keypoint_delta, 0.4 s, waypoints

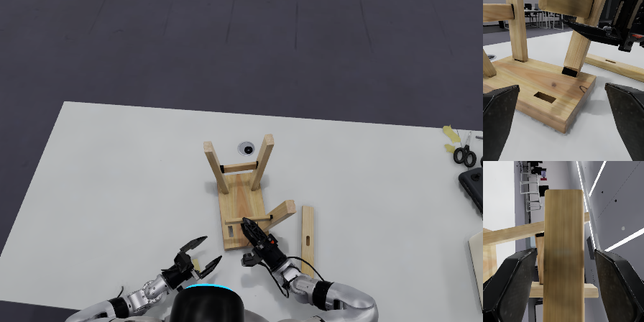R 10 894 320, -65 -17 74, 13 -98 -12, 41. L -80 950 269, 78 0 62, 62 -4 -78, 63. Camera 1043, 0 87 49, 100 0 0

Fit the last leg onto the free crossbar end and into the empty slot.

R501498501500503502501494500 L500500500503500497497500504
